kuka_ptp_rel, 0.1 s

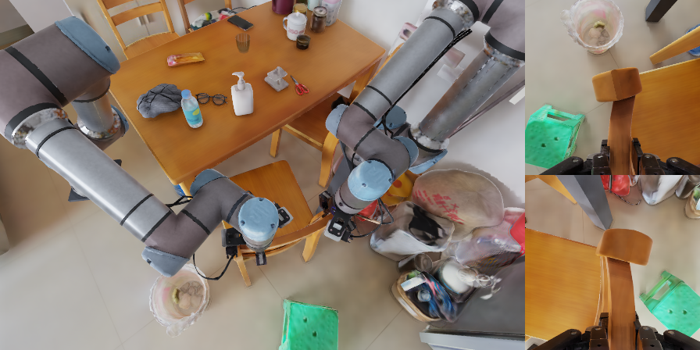R joints 213 -98 134 -125 -95 6, -285 -288 89, 8 4 -100, -88 -46 -9, 25. L joints -43 -59 84 -111 -86 -43, -338 -60 93, 9 -1 -100, 100 1 9, 25. Camera -532 -44 855, 49 -6 -87, -12 -99 0

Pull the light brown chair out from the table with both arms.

R: PTP_REL {A1 0.61, A2 0.59, A3 -0.15, A4 -0.38, A5 -0.19, A6 0.97}
R: GRIP(0.0)
L: PTP_REL {A1 -0.19, A2 0.44, A3 -0.53, A4 0.33, A5 0.13, A6 0.06}
L: GRIP(0.0)
